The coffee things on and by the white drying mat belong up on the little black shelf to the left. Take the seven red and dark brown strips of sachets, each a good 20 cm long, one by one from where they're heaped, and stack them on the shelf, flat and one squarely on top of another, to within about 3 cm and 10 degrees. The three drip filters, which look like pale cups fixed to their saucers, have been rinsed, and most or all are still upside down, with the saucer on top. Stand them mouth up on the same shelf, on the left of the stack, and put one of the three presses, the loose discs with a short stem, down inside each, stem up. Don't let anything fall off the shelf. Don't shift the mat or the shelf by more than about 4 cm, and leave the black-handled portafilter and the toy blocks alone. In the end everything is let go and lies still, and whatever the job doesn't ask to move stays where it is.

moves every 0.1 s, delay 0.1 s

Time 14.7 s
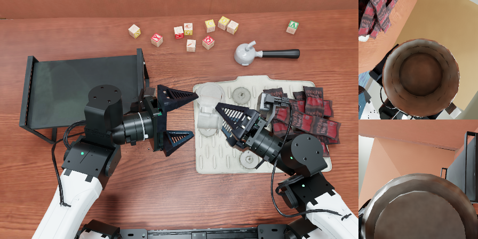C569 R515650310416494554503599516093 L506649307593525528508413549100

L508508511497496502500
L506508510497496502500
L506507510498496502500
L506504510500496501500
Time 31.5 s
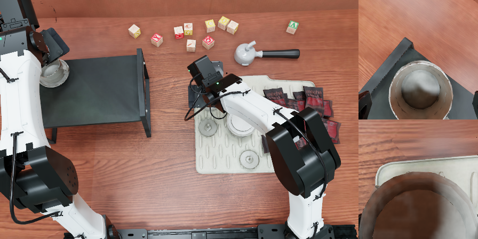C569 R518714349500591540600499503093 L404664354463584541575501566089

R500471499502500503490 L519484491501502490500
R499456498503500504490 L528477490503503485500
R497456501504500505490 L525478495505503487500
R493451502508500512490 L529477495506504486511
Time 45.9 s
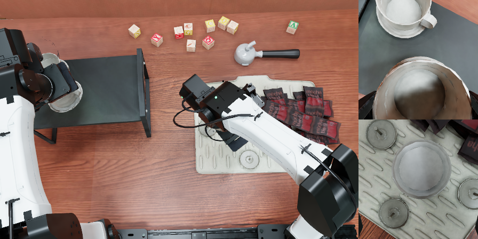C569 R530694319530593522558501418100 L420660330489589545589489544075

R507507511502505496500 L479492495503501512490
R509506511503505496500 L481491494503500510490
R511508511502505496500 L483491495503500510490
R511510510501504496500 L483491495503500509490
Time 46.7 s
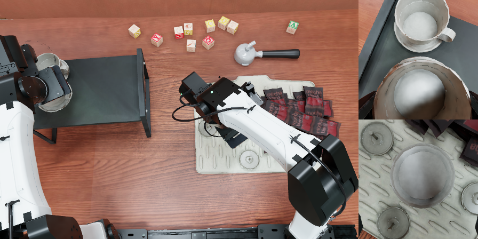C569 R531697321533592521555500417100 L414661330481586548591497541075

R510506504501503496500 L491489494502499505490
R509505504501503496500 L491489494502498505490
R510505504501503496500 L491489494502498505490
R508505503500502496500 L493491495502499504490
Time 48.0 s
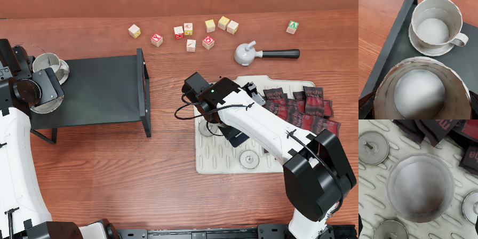C569 R535701324536591522552500414100 L408660329474583549590502544075

R511518503 L491517498
R509516501498498499500 L499517499499502498490
R507514503 L503517502500503497490
R508514503 L503518501500502497490
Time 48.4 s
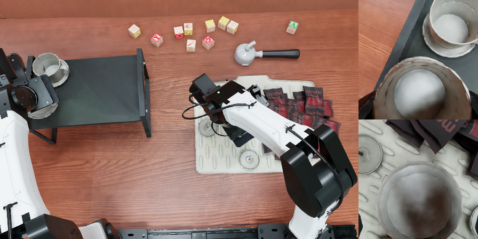C569 R538707325536591521551500414100 L405667328473584547590503544075

R507513502498497499500 L503515501501502497490
R505511501498497499500 L504512501501502498490
R504509501498497499500 L505509501501502498490
R503508501499497499500 L505511500500502497490
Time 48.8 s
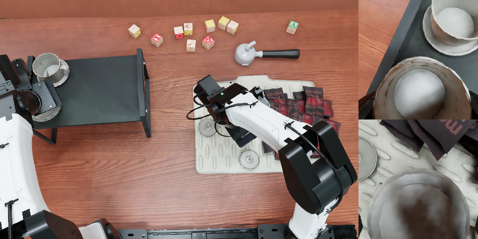C569 R541711326536591521551499414100 L404670328473583549590503544075

R503508501 L505513500499502497490
R503508501 L504516500499501497490
R503507501 L504517499498501497490
R502504500 L504517498497501496490
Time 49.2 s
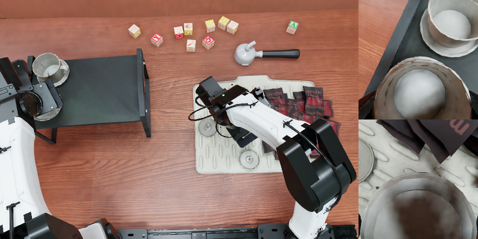C569 R542714327536591521551500414100 L405672328474583550590502543075

R501502500 L503510500498500497490
L502506502
L502506502
L502506503
L502506503
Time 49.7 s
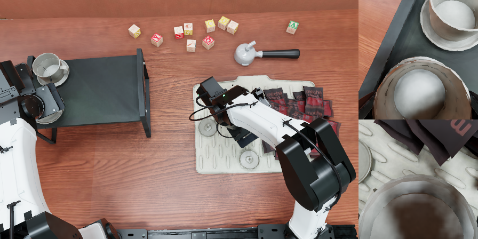C569 R542714327537591521552499415100 L405673327474583549590502543075

L502506502
L502504502
L502502502
L502501502
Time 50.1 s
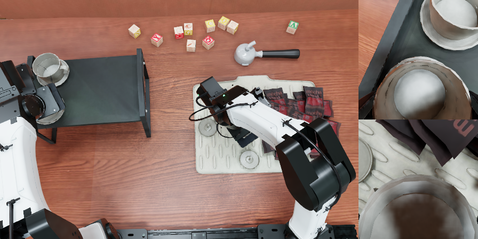C569 R542714327537591521553498415100 L405675327475584548590502543075

L502500501
hold
hold
hold
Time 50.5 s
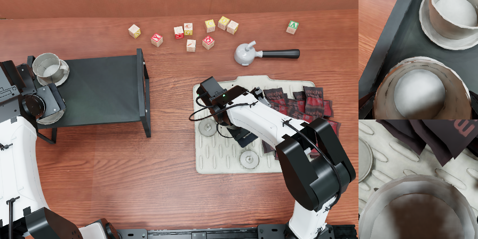C569 R542714327537591521553498415100 L405675327476584548590501543075

hold
hold
R500500500500501500460 L500499500500501500516
R500500500500501500460 L500499500500501500516
R500500499500500500460 L500499501500501500514
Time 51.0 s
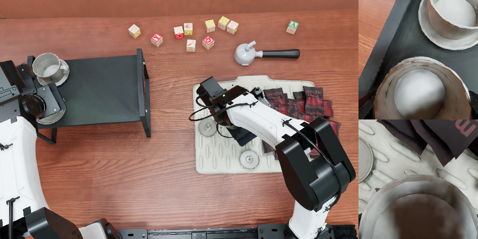C569 R542714327536591521553499415093 L406675328476584549590501543089

R500500500500501500460
R500500499500501500460
hold
R496494503501500502490 L499492502501500501500
R493488505503500503490 L498486503502500502500
R489473506504499504490 L500471500
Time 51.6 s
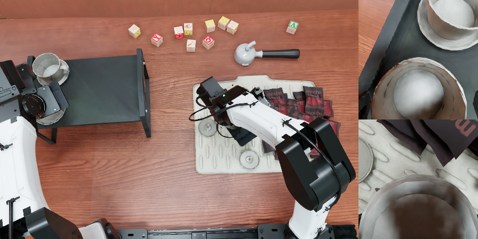C569 R542714327536591521553499415093 L405674328476584549590500543090

R485459506506499505490 L503460496501500500500
R481452506509497510490 L512455494501500494500
R478449505513496515490 L522457494501500489500
R477451501513494519490 L531464495501500484500
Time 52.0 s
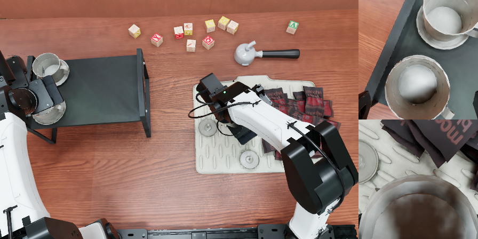C569 R540706327533591524553503415093 L409661325481586547590497543090

R479458495512492520490 L535470497500501480500
R484472492508492516490 L529480501500501483500
R485475489507491516490 L531482501500501482511
R483474490508489518490 L536480498499501480511
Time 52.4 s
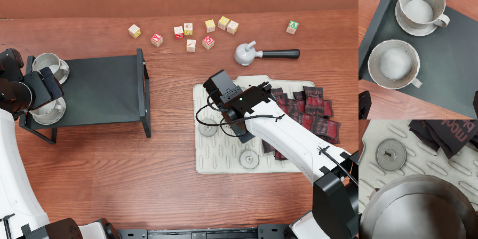C569 R537697327517592536555522419093 L417653323496589546589482542096

R482468489510488521490 L542479496499501478505
R481465488511488522490 L543480497499500477500
R482466488511488521490 L545486496498500476500
R483468488510488521490 L546489496498500476500
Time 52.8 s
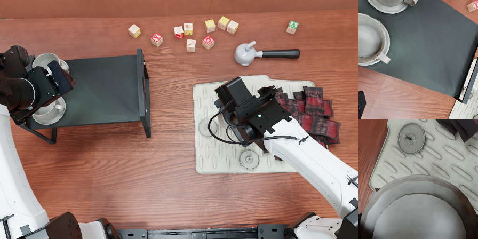C569 R532689324494588547555542428093 L430647320516589543583464542100

R483468488510488521490 L547492494498501476500
R483468487510488521490 L548492492497501475500
R482467487510487521490 L548494489497501475500
R481467486510487521490 L550496486496501475500
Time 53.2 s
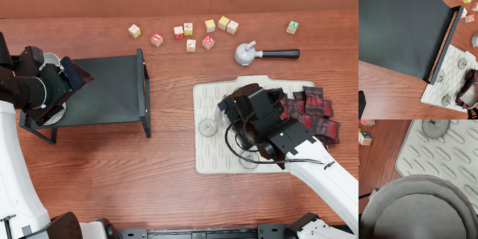C569 R529682322474579555550560437093 L443645320536584541574447542100

R481467486511487521490 L550496485496501475500
R481467485511487521490 L550495486496500475500
R482467485511487521490 L549496486496500475500
R482467484510487521490 L549497485495500475500
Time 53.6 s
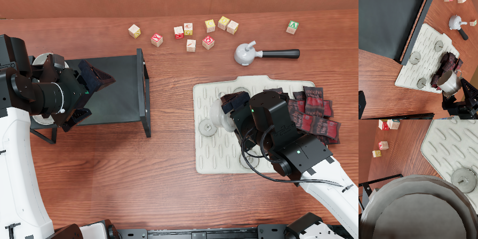C569 R525674320455565561540576449093 L457645317555574539561433543100

R482467483510486521490 L548498483494500475500
R482467483510487521490 L548499482493501475500
R483467482510487521490 L547499482493501475500
R483468481510487521490 L547500482492501475500
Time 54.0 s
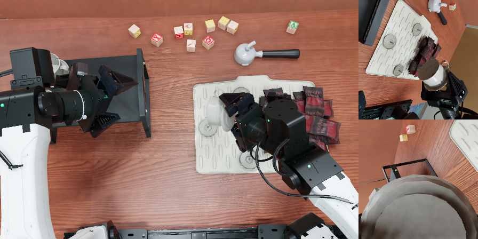C569 R521665317437545563526589463093 L473646315572558538543420541100

R484468481509487520490 L546501480490501475500
R485469481508487519490 L543502479488501475500
R488476483506489514490 L531502481488500481500
R489478484506490513490 L526503482487500484500
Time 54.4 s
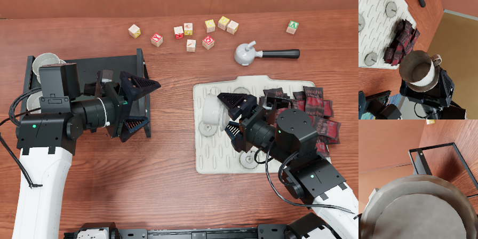C569 R518660315427530562514595471093 L484647312582544536528414542100

R490479485506491512490 L524503485489500486500
R491478485506491511490 L523505485490501487500
R492480485505491510490 L519506485489501488500
R494482487505493507490 L513506488490501492500
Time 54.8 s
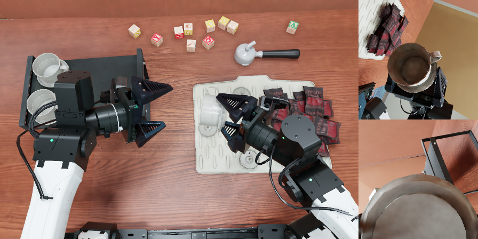C569 R516656314422519559505597476093 L491647311587535535517412544100

R495484488504493506490 L511505489491501493500
R496484489505494505490 L511504490494501494500
R496484489505494505490 L511505489494501494500
R496485489505494505490 L511505489494501494500
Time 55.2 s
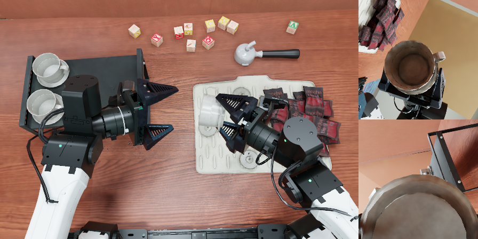C569 R516655313420516558502597476093 L494647310589530533512413547100

R496484489505494505490 L510506490494501495500
R496484489505494505490 L510506491494501495500
R496486489505495504490 L507506492495501496500
R497487490504495503490 L504505493495500498500
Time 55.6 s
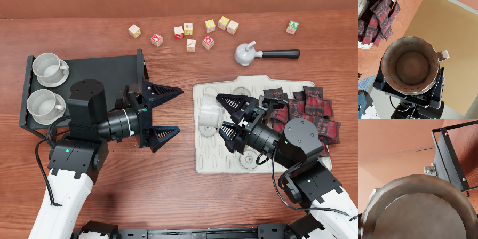C569 R515654313419513557500597478093 L497647309591526532508413549100

R497488490504496503490 L502505493496500499500
R497487490504496502490 L501504494
R497487491504496502490 L501504494
R498488492504496502490 L501505494
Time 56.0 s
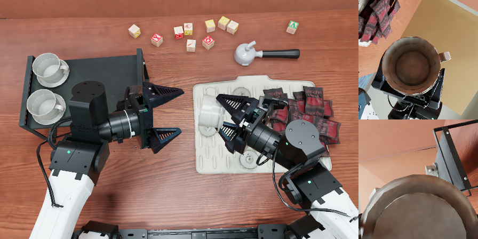C569 R515653312419511557499598479093 L497647308591526532507414550100

R498492495503497501490 L502503495
R498495497502498501490 L501502498
R499497498
R500498500
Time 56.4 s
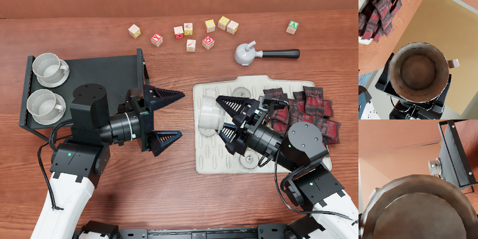C569 R515651310417509555498598481093 L498648307591526531507414551100

hold
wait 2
L500501500503500500500
L501501500505500500500
L502502500510500499500
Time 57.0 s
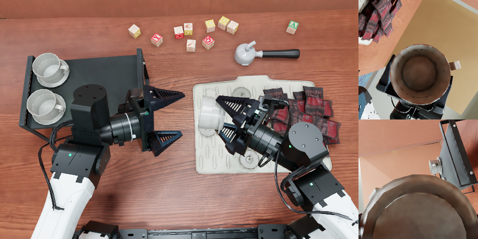C569 R515651310417509555498598481093 L498649307591526532507413550100

L504503500514500498500
L504506500517500498500
L504508500517499498500
L504508500518499498500
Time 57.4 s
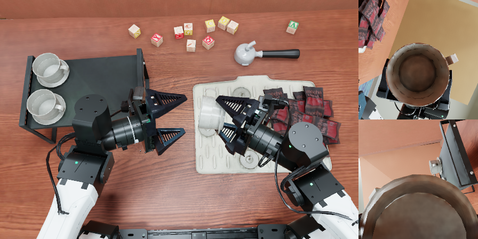C569 R515651310417509555498598481093 L499649307593515535504405530100

L505508501518498499500
L504508502515498499500
L502507503513498500500
L500506504508497500500
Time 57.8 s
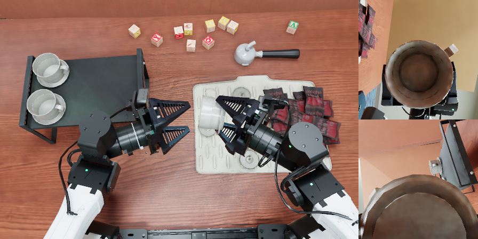C569 R515651310417509555498598481093 L501650306593505536501401510100

L500505505504498501500
L500505505
L500503505
L500503505
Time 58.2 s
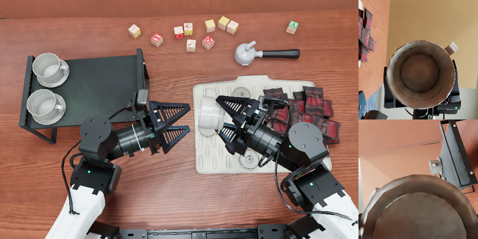C569 R515651310417509555498598481093 L501651306593504536501400508100

L500502505
L500502504
L500500502
hold
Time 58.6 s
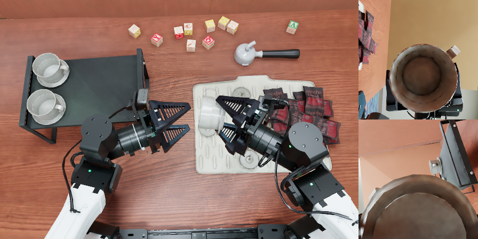C569 R515651310417509555498598481093 L501652307593505537502400507100

hold
hold
L508499504
L514499507
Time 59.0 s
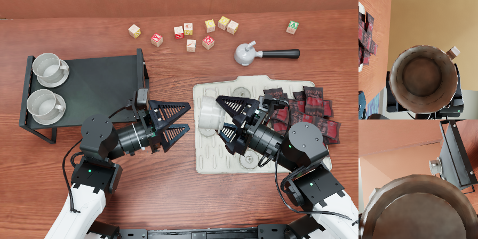C569 R515651310417509555498598481093 L502652307593505537502400507100

L513498509
L510493509
L510488509
L510488508
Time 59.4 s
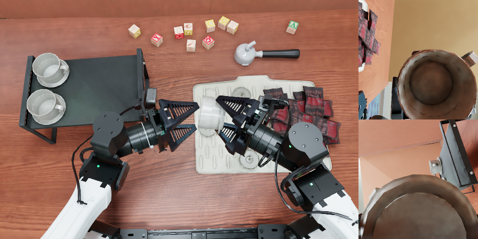C569 R515651310417509555498598481093 L507654309593506536504400508100

L509489508
L508489508
L508489507
L508489507
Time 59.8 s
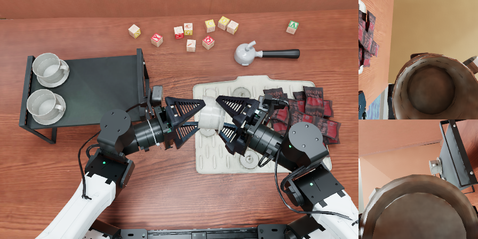C569 R515651310417509555498598481093 L509655310593507537504400508100

L506489506
L503489505
L501488504
L501488504
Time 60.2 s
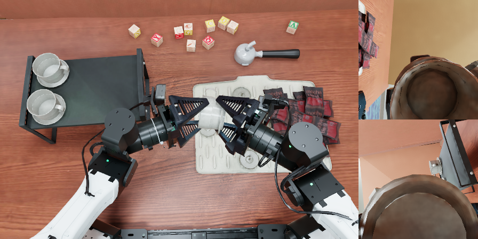C569 R515651310417509555498598481093 L510655311593507537504400508100

L501488503
L501491502
L500496501
L500498500
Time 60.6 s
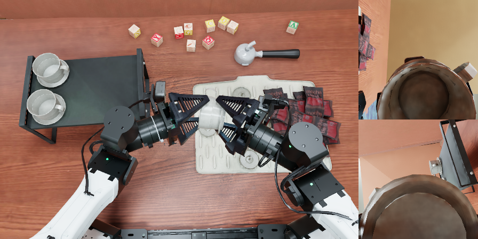C569 R515651310417509555498598481093 L511652312593505538503400506100

hold
hold
L500499500500500500460
L500500500500500500460
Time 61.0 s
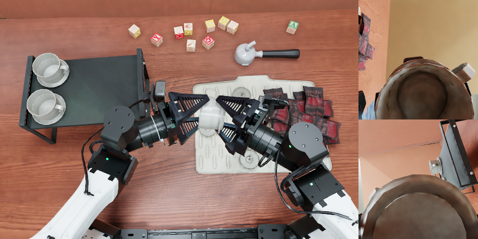C569 R515651310417509555498598481093 L511652312593505538502400507077

L500500500500500500460
L500500500500500500460
L500500500500500500460
L500500500500500500460
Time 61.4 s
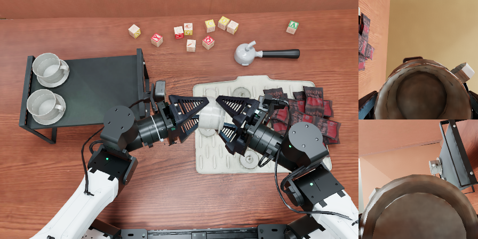C569 R515651310417509555498598481093 L511652312593505538502400507075

R500500500500500500514
R500500500500500500509
R500499500500500500508
R500501500
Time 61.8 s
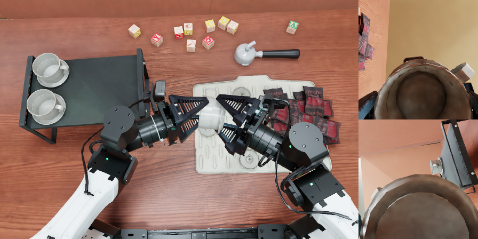C569 R515650310417508555497598482100 L511652312593505538502400507076

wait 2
R508502498 L493500501
R516502497 L486500502
R527502496503497497500 L478500505499499505490
R532506494506494494500 L472500506500499509490
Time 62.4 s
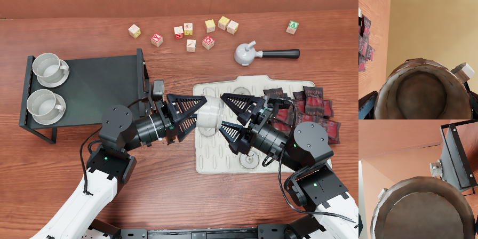C569 R520650311418508557498598482100 L508654313591509539504401512076

R531511494510489488500 L469491508505499514490
R526514492513485485500 L469482508510500517490
R523511492517482483482 L468480510514501520490
R523507493521480482482 L468481511515501521490
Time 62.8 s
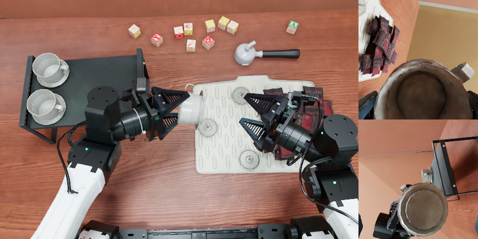C569 R533654313418516554512599489091 L496656317585530542522405524076

R523508494523480481492 L468485514515501522490
R524505495527479481500 L468492517513500523490
R525503497531479481500 L466497519512499523490
R526501501535479480500 L466498520510499524490
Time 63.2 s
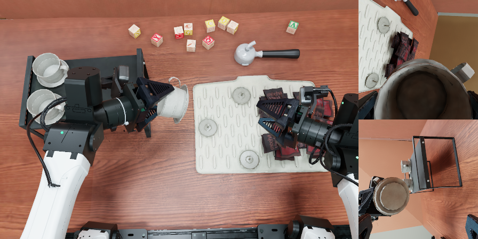C569 R543661312414530542530595494083 L486653320576547544542412521076

R528500504539479480500 L465499520509499524490
R531503506540480479500 L465500520508498524490
R534506508540480478500 L464503519507498524490
R535508509540481477500 L464504518506497524490
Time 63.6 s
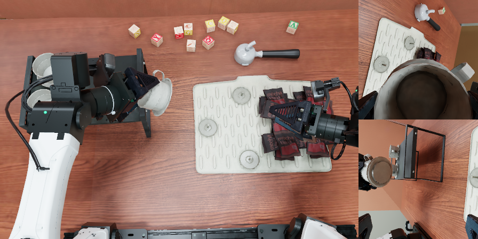C569 R552661313413535534542589518083 L476653325562563547562424521076

R536512509538481476500 L464505518505497523490
R535515507534482476500 L463506517503497523490
R534517506529483477500 L463506516502496523490
R534518504525484478500 L463506516502496523490
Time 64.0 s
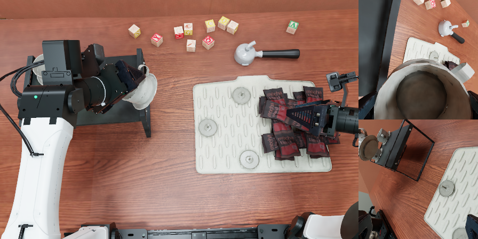C569 R564664316416544532554567551083 L466655330544574550576439523076

R534518503522484479500 L463506515502496523490
R534519502520485480500 L462507515501496523490
R534520502518485480500 L462508514500495522490
R534520502516485481500 L462508513500495522490
